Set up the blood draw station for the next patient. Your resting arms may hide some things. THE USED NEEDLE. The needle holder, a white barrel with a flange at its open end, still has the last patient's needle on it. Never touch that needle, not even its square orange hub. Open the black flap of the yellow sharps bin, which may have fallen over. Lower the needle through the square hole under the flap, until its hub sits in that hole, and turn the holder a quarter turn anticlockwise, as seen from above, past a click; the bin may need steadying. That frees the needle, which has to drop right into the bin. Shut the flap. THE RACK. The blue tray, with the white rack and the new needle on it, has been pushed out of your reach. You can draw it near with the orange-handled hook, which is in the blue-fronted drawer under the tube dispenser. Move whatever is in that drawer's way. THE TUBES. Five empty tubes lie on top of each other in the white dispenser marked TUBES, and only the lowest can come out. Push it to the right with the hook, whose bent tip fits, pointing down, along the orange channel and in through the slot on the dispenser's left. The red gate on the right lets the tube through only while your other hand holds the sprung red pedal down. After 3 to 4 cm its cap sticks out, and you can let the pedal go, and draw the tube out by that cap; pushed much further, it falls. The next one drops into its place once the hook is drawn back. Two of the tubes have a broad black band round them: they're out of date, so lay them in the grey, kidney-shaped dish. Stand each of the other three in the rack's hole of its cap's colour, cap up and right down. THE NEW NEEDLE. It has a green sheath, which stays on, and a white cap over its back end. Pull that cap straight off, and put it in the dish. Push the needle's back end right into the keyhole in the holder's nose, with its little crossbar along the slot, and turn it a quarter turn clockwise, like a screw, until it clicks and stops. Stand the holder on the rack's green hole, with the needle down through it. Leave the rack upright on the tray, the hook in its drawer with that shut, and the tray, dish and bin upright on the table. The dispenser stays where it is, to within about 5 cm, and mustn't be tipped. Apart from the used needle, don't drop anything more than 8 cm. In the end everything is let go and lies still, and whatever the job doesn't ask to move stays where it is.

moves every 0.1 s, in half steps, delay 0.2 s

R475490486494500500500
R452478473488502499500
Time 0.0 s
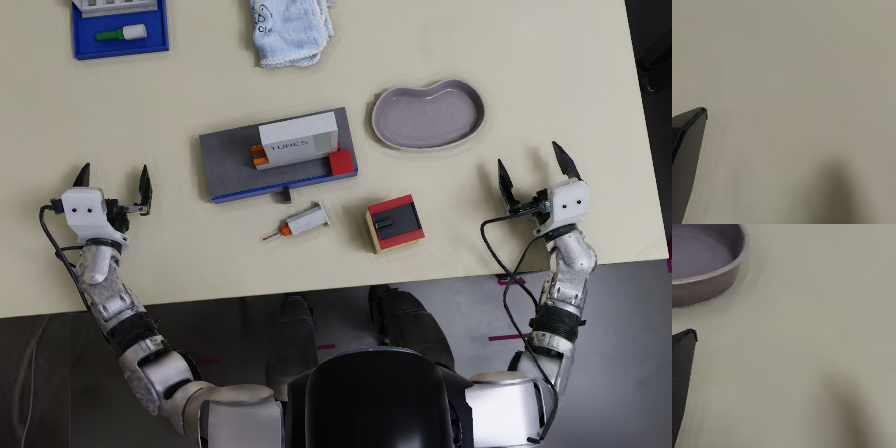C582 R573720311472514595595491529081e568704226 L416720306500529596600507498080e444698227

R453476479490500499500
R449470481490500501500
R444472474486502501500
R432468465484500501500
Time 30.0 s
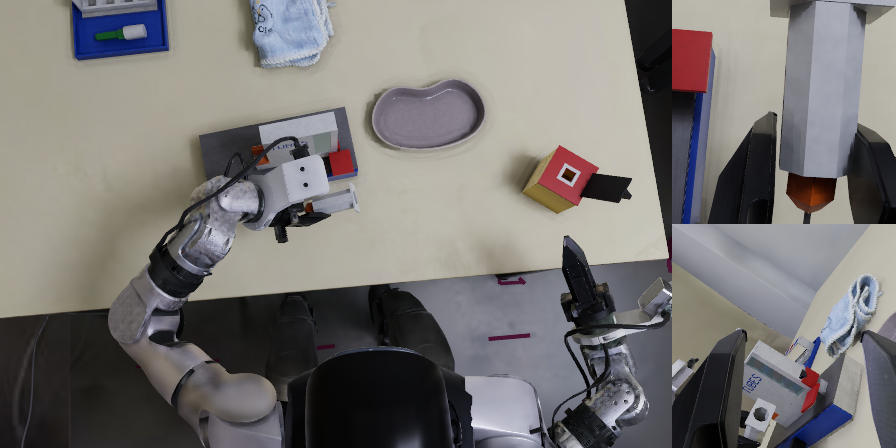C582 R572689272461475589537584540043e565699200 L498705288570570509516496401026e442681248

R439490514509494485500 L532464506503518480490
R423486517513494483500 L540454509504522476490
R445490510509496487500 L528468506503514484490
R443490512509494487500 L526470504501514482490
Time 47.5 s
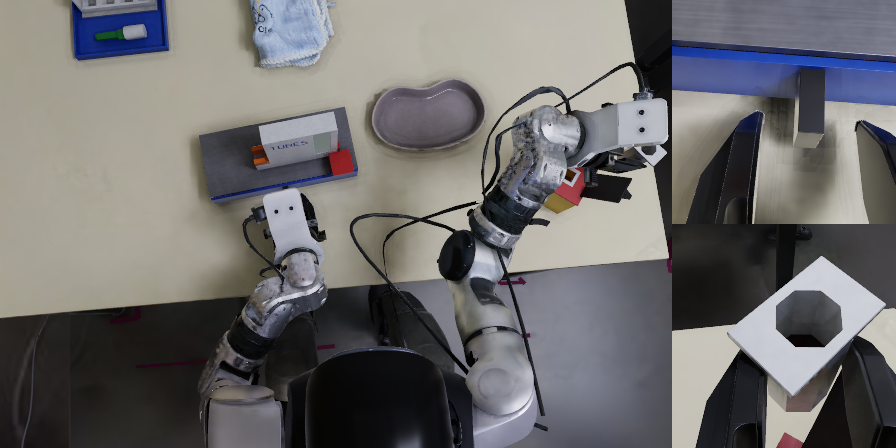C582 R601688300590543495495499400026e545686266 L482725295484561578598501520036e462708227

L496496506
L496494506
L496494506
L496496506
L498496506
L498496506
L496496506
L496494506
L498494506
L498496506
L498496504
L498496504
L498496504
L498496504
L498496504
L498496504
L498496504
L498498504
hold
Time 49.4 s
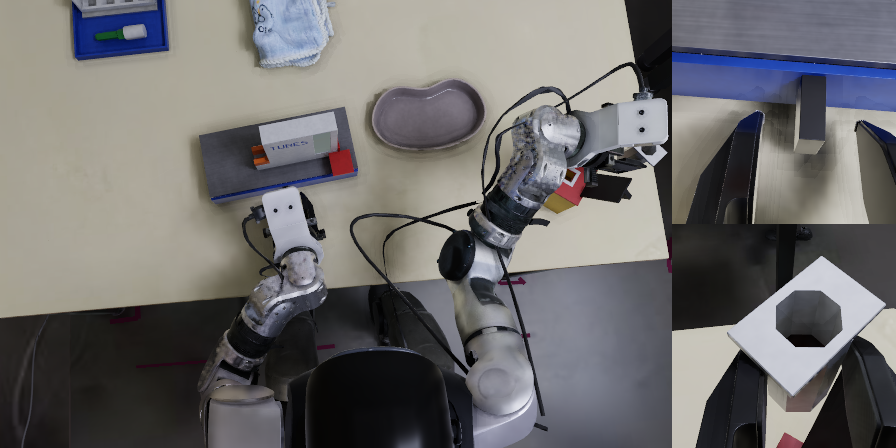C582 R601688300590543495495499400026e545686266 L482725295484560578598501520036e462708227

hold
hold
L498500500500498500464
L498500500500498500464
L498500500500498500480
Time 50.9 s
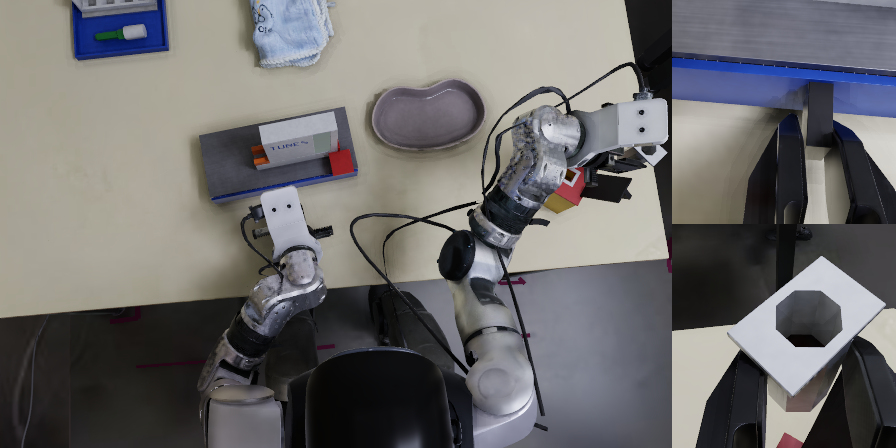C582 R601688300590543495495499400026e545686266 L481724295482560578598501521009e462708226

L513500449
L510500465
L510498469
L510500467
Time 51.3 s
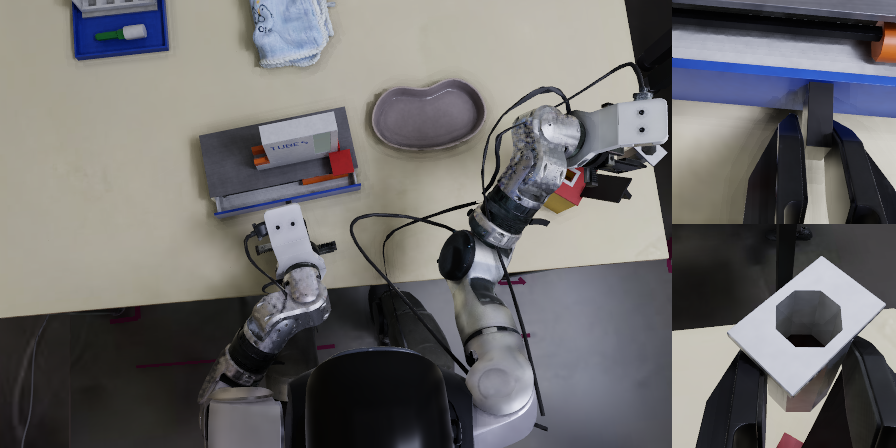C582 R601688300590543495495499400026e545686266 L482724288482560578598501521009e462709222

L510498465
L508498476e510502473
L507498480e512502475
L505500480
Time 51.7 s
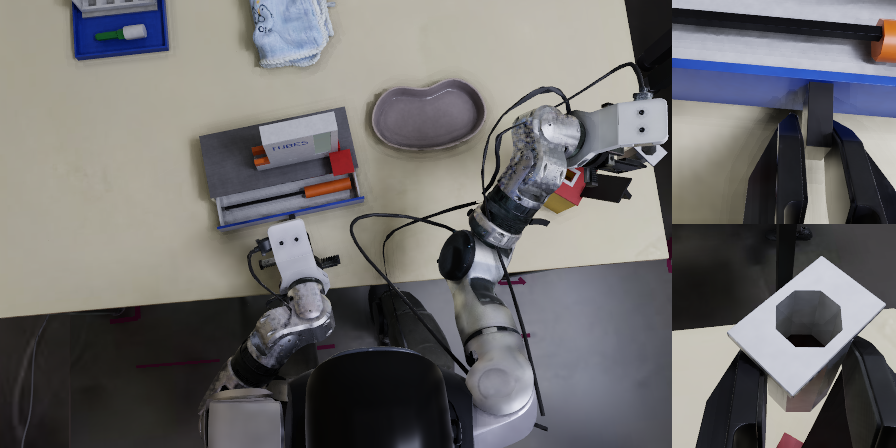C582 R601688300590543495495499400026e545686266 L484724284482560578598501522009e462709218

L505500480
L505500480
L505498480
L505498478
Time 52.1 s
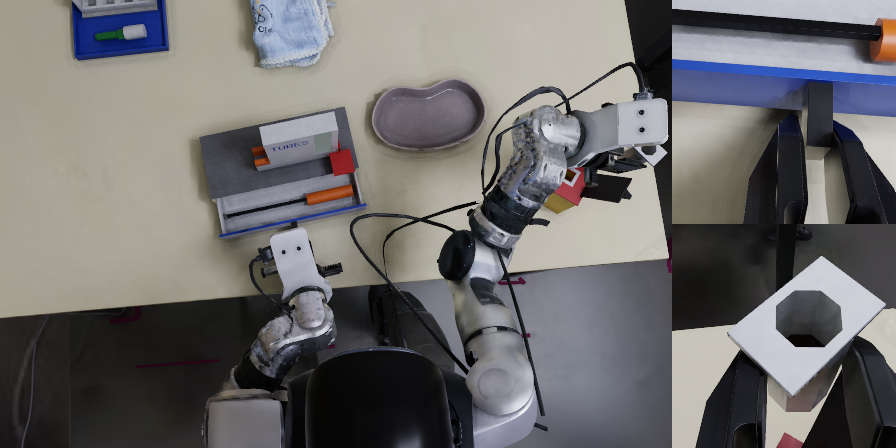C582 R601688300590543495495499400026e545686266 L484724281483560578598501521009e463709215

L505498484
L503498490
L500498494e505500488
L500498494e505500488
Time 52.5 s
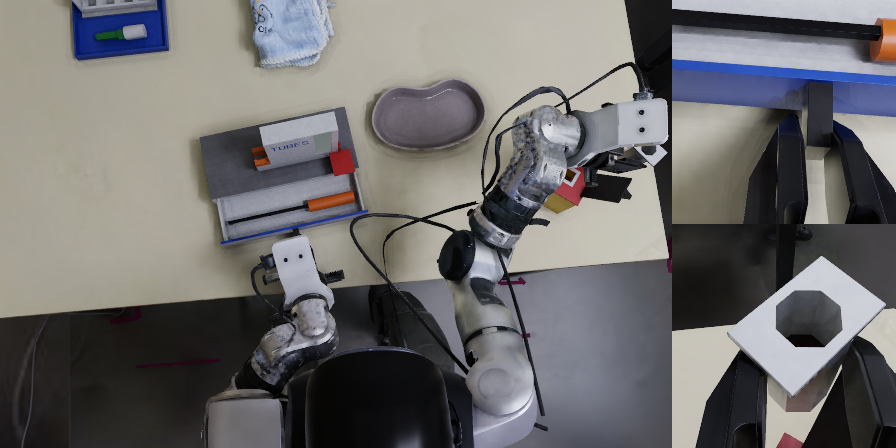C582 R601688300590543495495499400026e545686266 L485724279482560578598501521009e464709213

L500500494
L500500496
L500500496
L500500496
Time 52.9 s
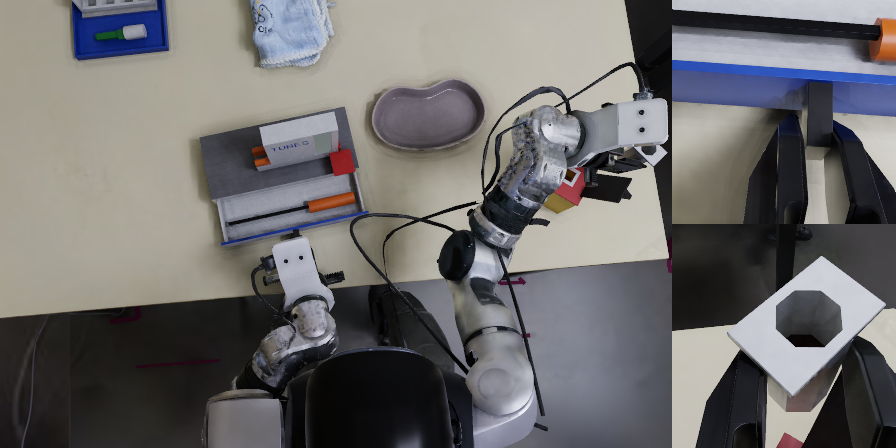C582 R601688300590543495495499400026e545686266 L485724279483560578598501521009e464709212

L500500496
L500500496
L500498496
hold
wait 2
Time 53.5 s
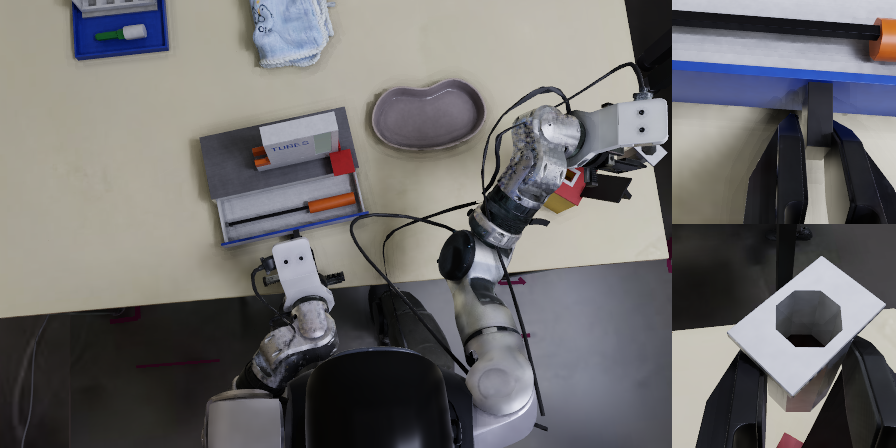C582 R601688300590543495495499400026e545686266 L485724278483560578598501521009e464709212

hold
R486490507500504500490
R471478516500510500490
R457482509498522500490
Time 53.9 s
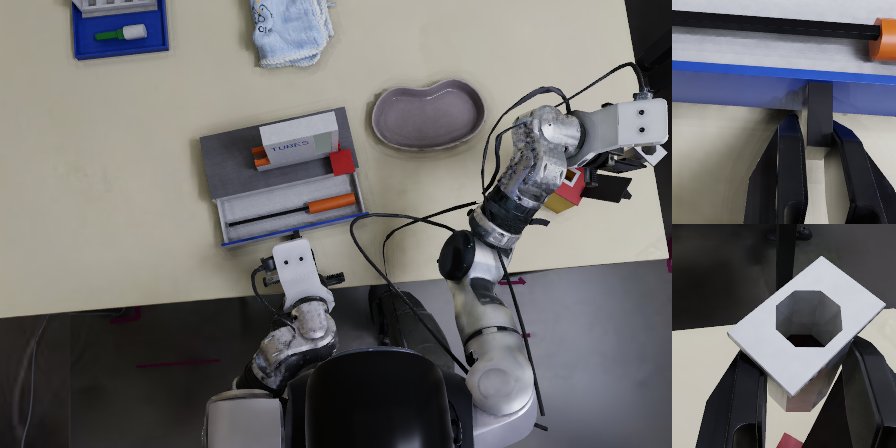C582 R600687301590543495495499400026e544685267 L485724278483560578598501521009e464709212

R452494497496530502490
R466504492496524502490e469470510
R473506488498524500490
R477508484498524498490
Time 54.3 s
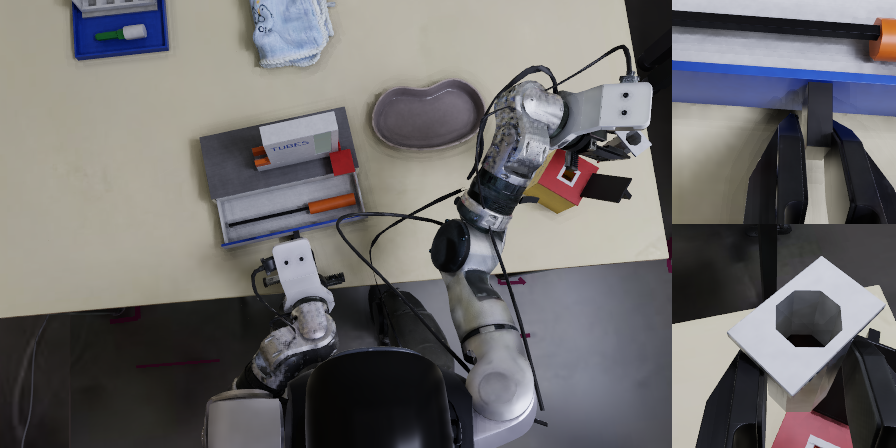C582 R592684302588544483482499402026e540679269 L485724278483560578598501521009e464709212

R475506486498524498490
R481506487496520498490
R489506491496512500490
R490510493496508500490
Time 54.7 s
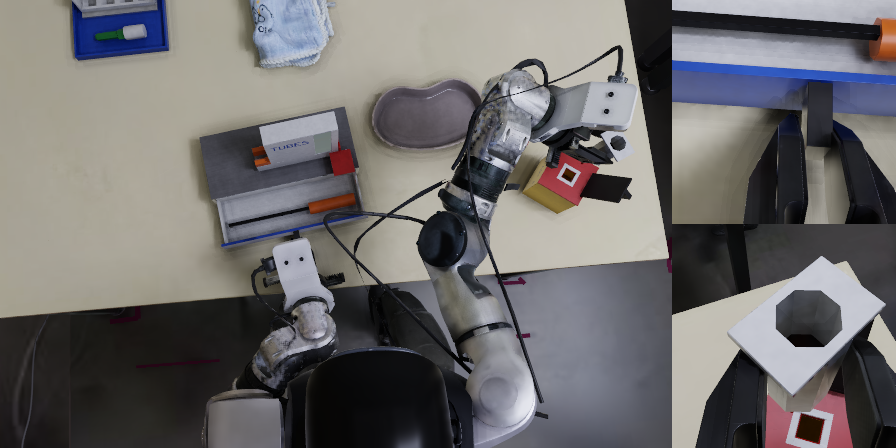C582 R589685300585544473470500405026e536674271 L485724278483560578598501521009e464709212

R488512495496506498490
R486512497498506498490
R486512499498506498490
R488506499498506498490
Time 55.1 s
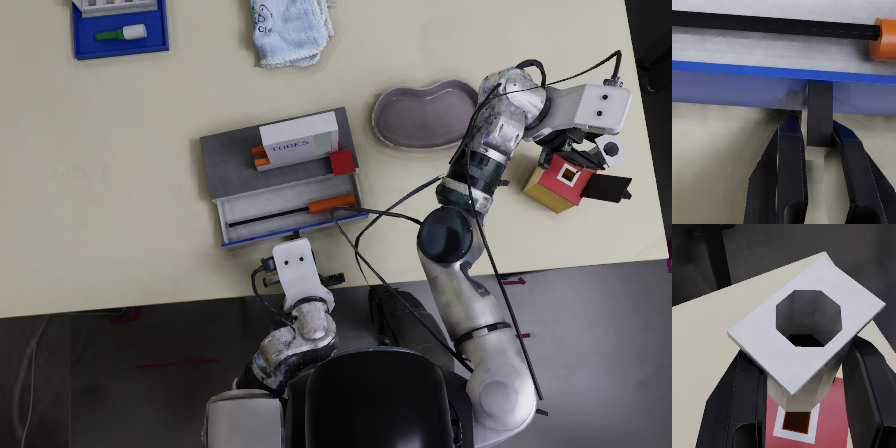C582 R587687299583544466463498407026e534671271 L485724278483560578598501521009e464709212

R492504501
hold
hold
R498494504
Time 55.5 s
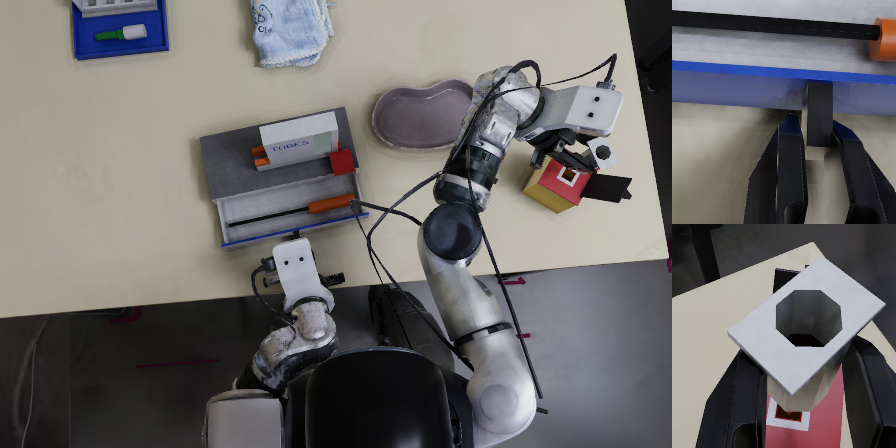C582 R586689298582544463460498408026e534668272 L485724278483560578598501521009e464709212

R500494504
R500496504
R500496502
R498496502
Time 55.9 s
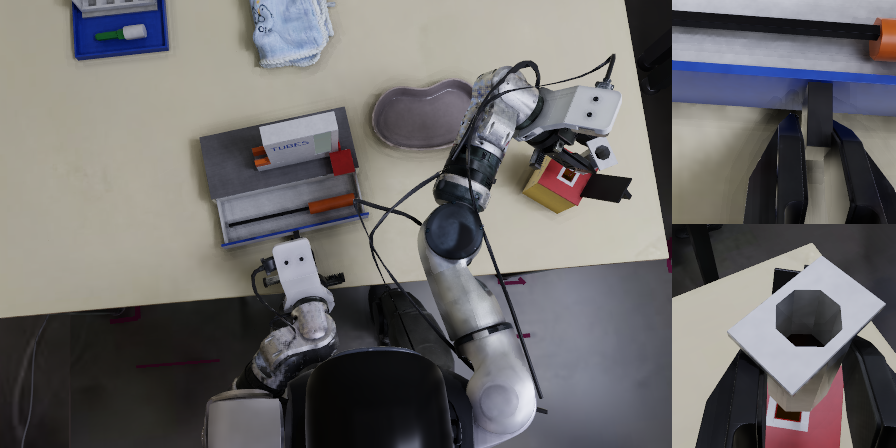C582 R586688298582544463460498408026e534668272 L485724278483560578598501521009e464709212

R498496502
R498498504
R498498504
R498498504
R498498504
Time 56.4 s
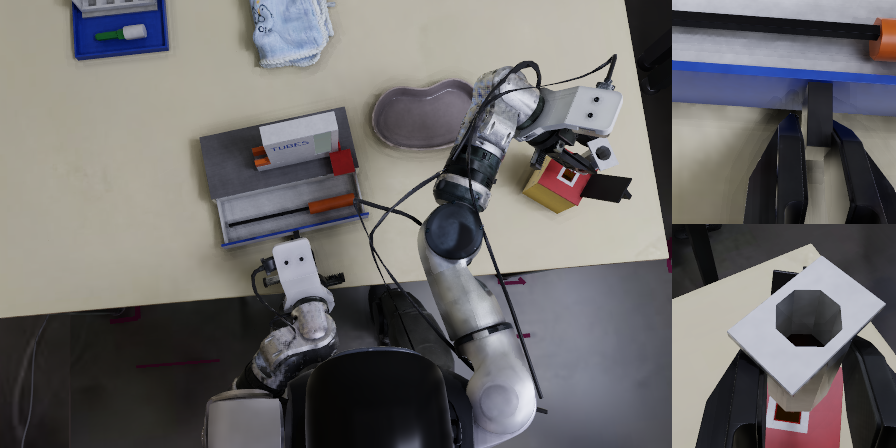C582 R586688298582544463460498409026e534668272 L485724278483560578598501521009e464709212

R498498504
R498498504
hold
hold
hold
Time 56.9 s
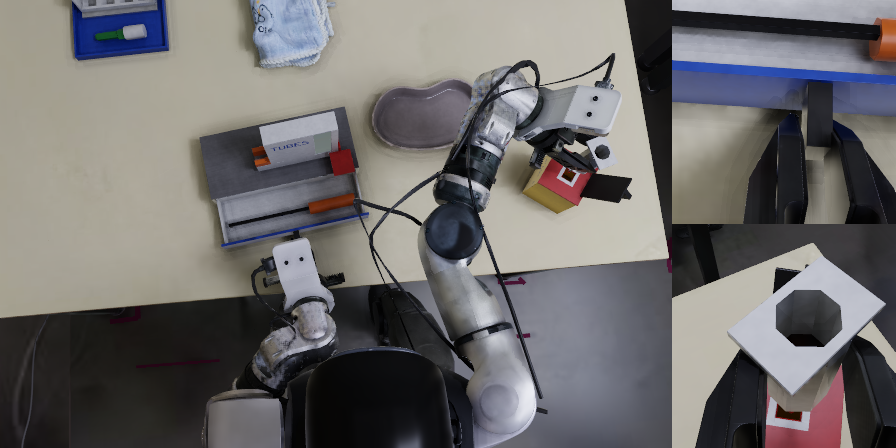C582 R586688298582544463460498408026e534668272 L485724278483560578598501521009e464709212

hold
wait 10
R504506498500498500490 L500500500500500500525
R506510498502496500490 L500500500500500498525
R508522497 L504504500500502498517
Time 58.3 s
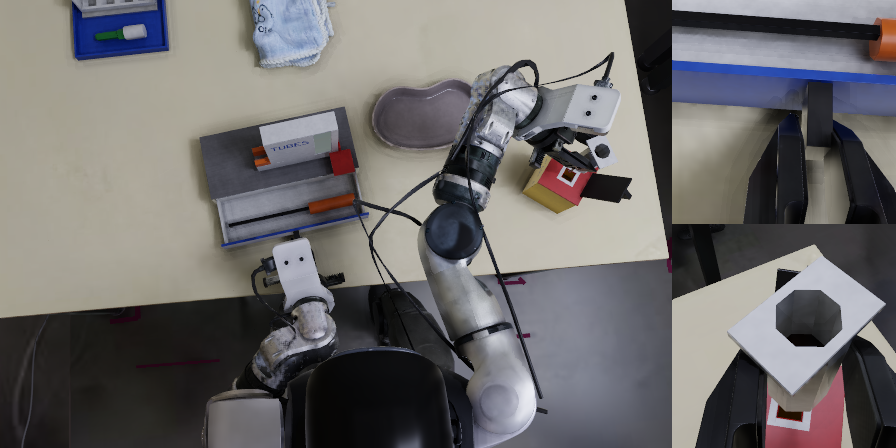C582 R585688299583543464461498408026e534669271 L485724278482560578598501522015e464709212

R508532495 L504506498
R504540496 L504492496498512500500
R500544498 L504478496496520502500
R500544500 L498464498500526506500
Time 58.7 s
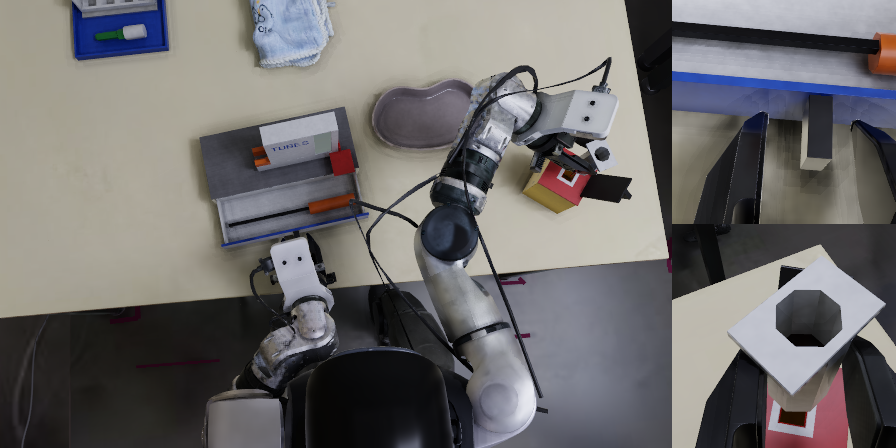C582 R587692298584542465462499407026e534671271 L484723279483558580598501521032e463709213

R500544500 L488460497503528510500
R500540500 L472462496509526519500
R500536498500500502490 L462462500513522523500
R500532496500498502490 L456462501518518527500
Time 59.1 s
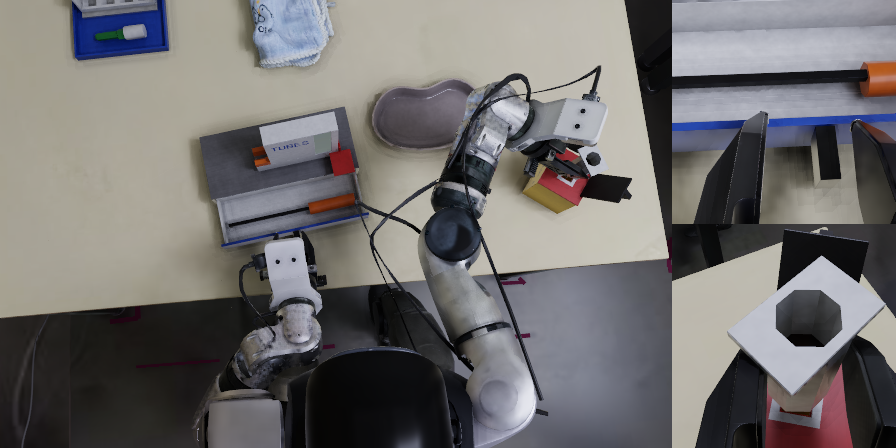C582 R587698299584542466463499407026e535674271 L482716279490555583599506508032e457706215

R500530496 L460456501523518524500
R500530494502496502490 L466458496521518517500
R500530494e488504497 L468460494519518515500e441382512
R501524492e490498499 L470462494521518517500
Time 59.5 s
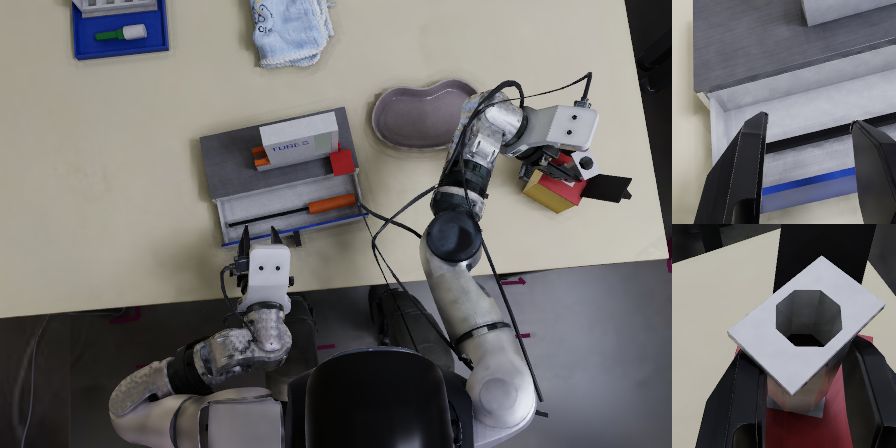C582 R586703299585542468465499406026e535676270 L470708280488541590595531499032e436688221

R501524492496500506490 L474466494523520520500
R501522492496500506490 L474470496525520524500
R501522492496500506490 L466474500526518530500
R501522492496500506490 L462480500526516532500
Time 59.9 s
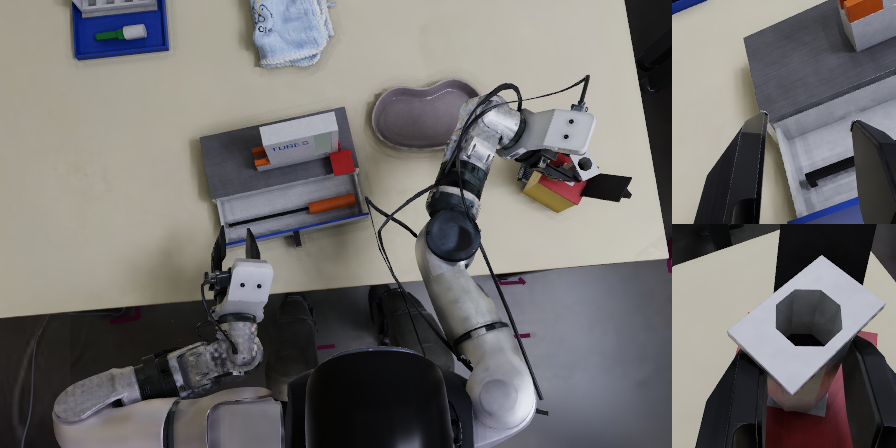C582 R586703299586542469465502406026e534676270 L465703279492531595591542494032e430673221

R501522492496500506490 L460482497526516534500
R501522492496500506490 L460482495526518534500
R499522492496500506490 L458484495526518534500
R499522492496500506490 L472490498517512523500
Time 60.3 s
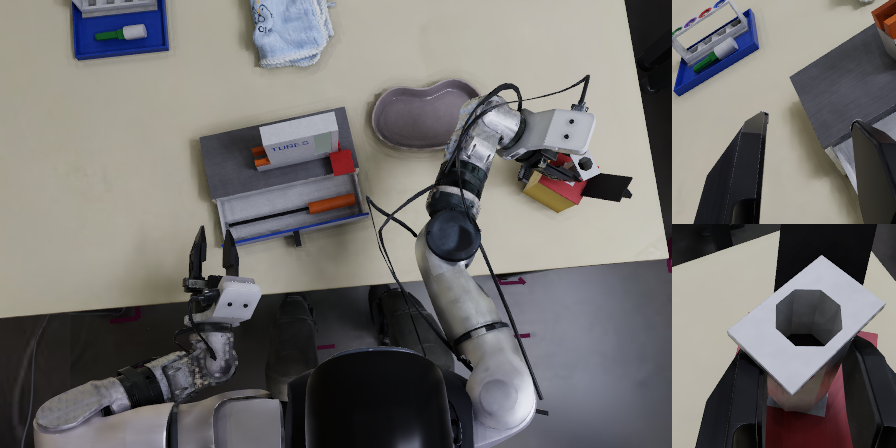C582 R587703299586541470466502406026e534675270 L457699278498513599580560494032e429663219

R499522492494500506490 L472494498513510523500
R499522492494500506490 L472494496513508523500
R499522492495500508490 L468496496512508525500
R501522490495502508490 L478498497507506518500
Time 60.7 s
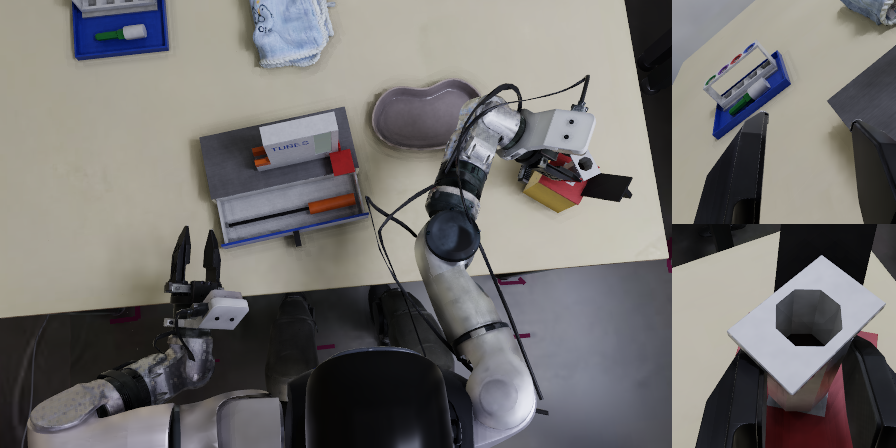C582 R587703299586541470466502406026e534675270 L454697278503503600572569496032e429660219

R499522492493500508490 L480500497505506516500
R499522492494500506490 L480500497507506516500
R499522492494500506490 L476500496507506518500
R499522492496500506490 L476500496507504518500
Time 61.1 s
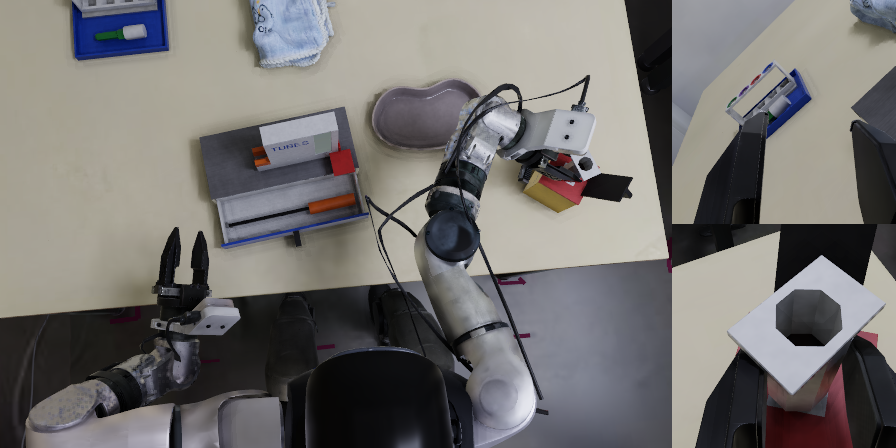C582 R587703299586541470466502406026e534675270 L451695277507497600567575497032e429659219

R499522492496502506490 L476500496507504518500
R499522492496500506490e504496502 L480502499505504516500
R499522492494500506490e502496502 L484504499501502512500
R499524490493500508490 L488506499497500508500
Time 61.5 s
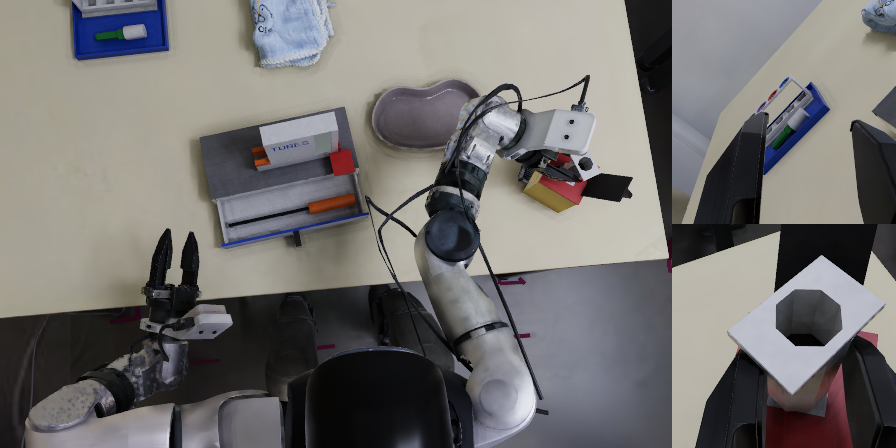C582 R587703299586541470466502406026e534675270 L448694277511492599561579500032e429659219

R499522492494500506490 L490506499498498506500
R499522490496502506490 L490506499498498506500
R499522492496502506490 L490506501497498508500
R499522490495502508490 L490506501497498508500
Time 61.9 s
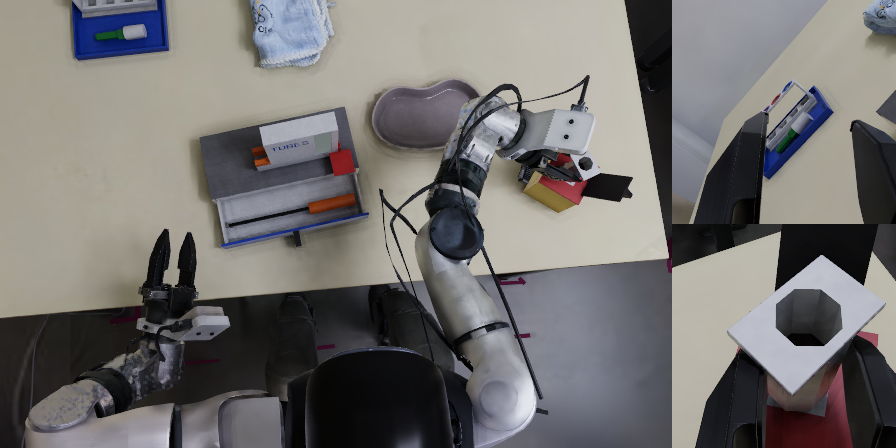C582 R587703299586541470466502406026e534674270 L448694277512491599560580500032e429659219

R499522492495502508490 L490506501497498508500
R499522490494500506490 L490506499498498506500
R499522492494500506490 L490506499498498506500
R499520492494500506490 L490506499498498506500
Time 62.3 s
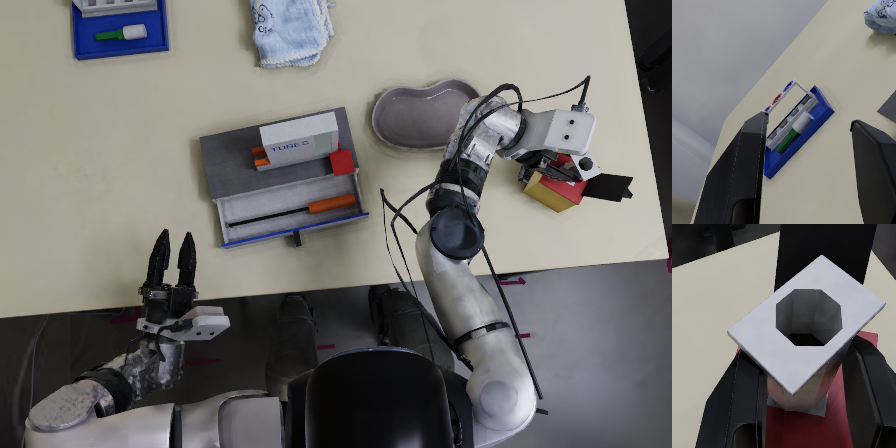C582 R587703299586541470466503406026e534674270 L448694277512491599560580500032e429659219

R499522492493500508490 L490506501498500506500
R499522492493502508490 L492506501498500506500
R499522492495502508490 L494504502498500506500
R499520492496500506490 L494504500
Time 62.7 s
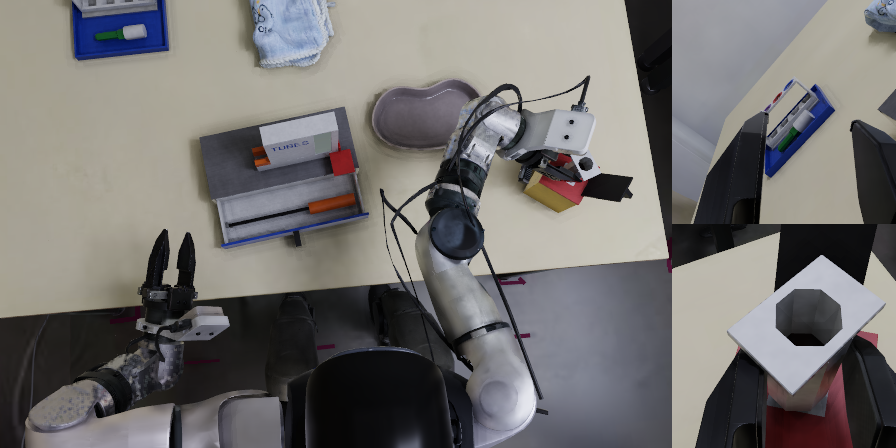C582 R587703299586541470466502406026e534674270 L447694277512491599559581500032e429659219

R499520492496500506490 L494502500
R497522492496500506490 L494502502
R497522492496500506490 L494502502
R497522492496500506490 L494502502
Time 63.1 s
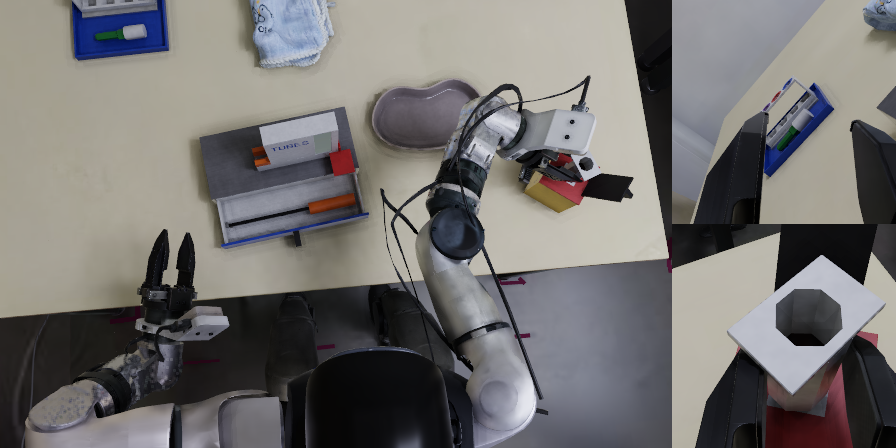C582 R587703299586541470466502406026e534674270 L447695276512492599559581500032e429659219

R496522494495500508490 L494502502
R496522494495502508490 L494502502
R496522494493500508490 L494502502
R499522492494500506490 L494502502
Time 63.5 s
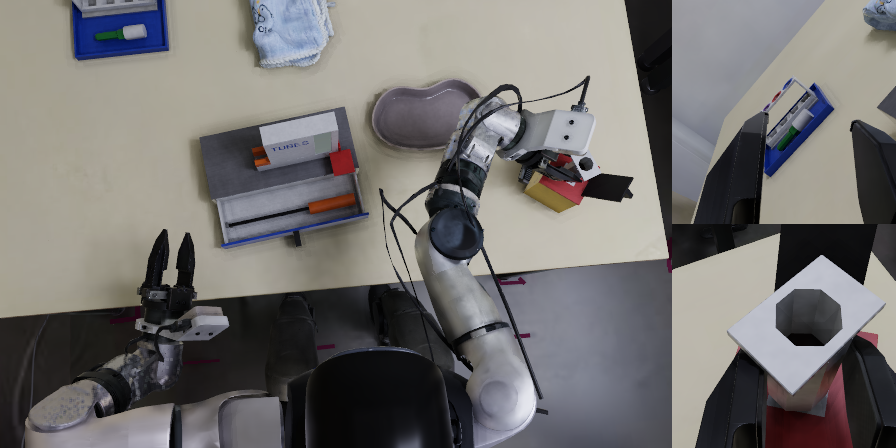C582 R587703299586541470466502406026e534674270 L447695277512492599559581499032e429659219

R499520492496500506490
R496522494496500506490
R496522494496500506490
R497522492496500506490
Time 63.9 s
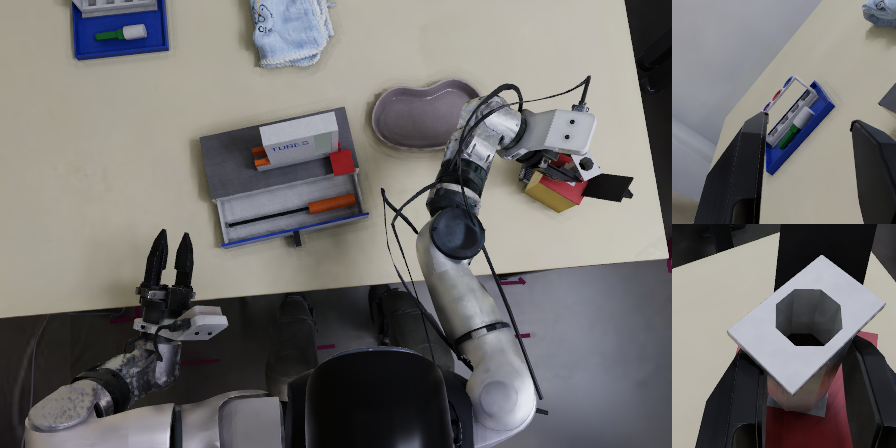C582 R587703299586541470466502406026e534674270 L447695277512492599558582499032e429658219

R499520492494500506490
R498522494493484508490
R498522496493468508490
R501522490493462508490
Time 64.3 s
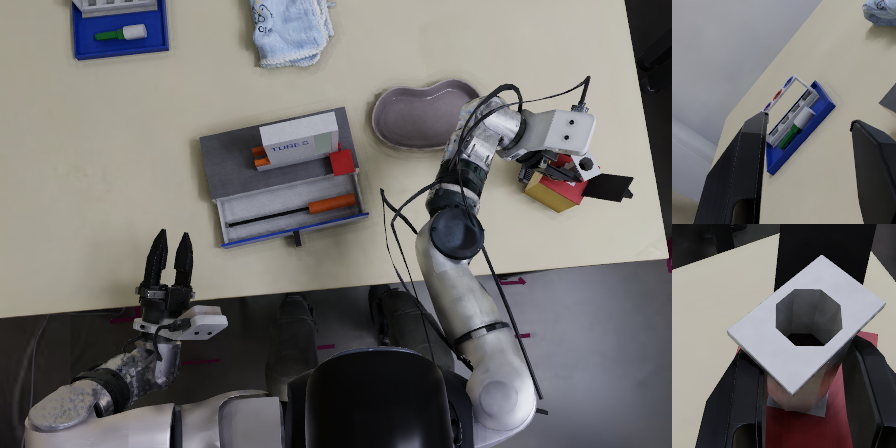C582 R587703299587541472469502405026e531674269 L447695277512492599557582499032e429658219

R505522486493462508490
R505522486494460506490
R505522486494460506490
R505522488494460506490
